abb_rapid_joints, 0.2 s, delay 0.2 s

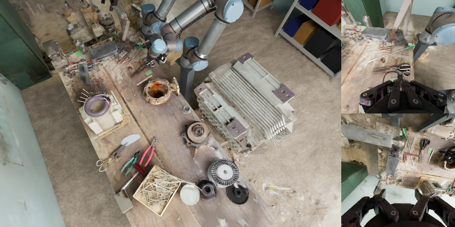R joints 75 -126 111 -105 -84 -13, 374 -183 444, 52 -2 -85, 0 100 -3, 87. L joints 66 -109 141 -131 -120 -113, 302 121 154, -6 -50 -86, -100 5 4, 2. Camera 883 993 1314, -31 -33 -89, -74 67 1
T_ROB_R: MoveAbsJ [74.9,-126.3,110.8,-104.6,-83.7,-13.0], vmax, fine, tool0;
T_ROB_R: g_MoveTo 86.9;
T_ROB_L: MoveAbsJ [66.3,-109.4,141.2,-131.3,-119.6,-113.2], vmax, fine, tool0;
T_ROB_L: g_MoveTo 1.6;

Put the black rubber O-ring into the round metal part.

T_ROB_R: g_MoveTo 87.6;
T_ROB_L: MoveAbsJ [72.2,-106.6,135.4,-120.6,-119.3,-101.1], vmax, fine, tool0;
T_ROB_L: g_MoveTo 0.4;
